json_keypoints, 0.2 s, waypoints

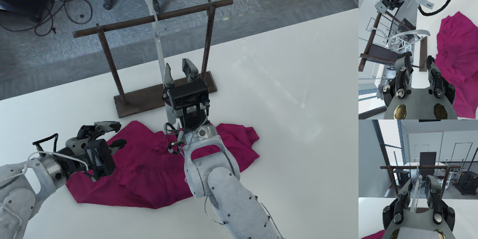R 585 -96 368, 96 2 27, 2 -100 -1, 33. L 510 70 267, 38 -87 -32, -72 -6 -69, 36. Camera 237 5 918, 37 -12 -92, -30 -95 0
{"right": {"points": [469.0, -98.7, 335.6, 584.1, -69.7, 367.7, 585.3, -122.7, 367.3]}, "left": {"points": [464.0, 174.6, 304.9, 489.5, 68.6, 247.5, 529.8, 72.2, 285.8]}}

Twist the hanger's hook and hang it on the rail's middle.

{"right": {"points": [457.0, -101.4, 336.3, 572.1, -71.2, 367.8, 573.6, -125.3, 367.5]}, "left": {"points": [463.3, 173.2, 305.2, 488.8, 67.7, 246.8, 529.7, 71.4, 285.0]}}
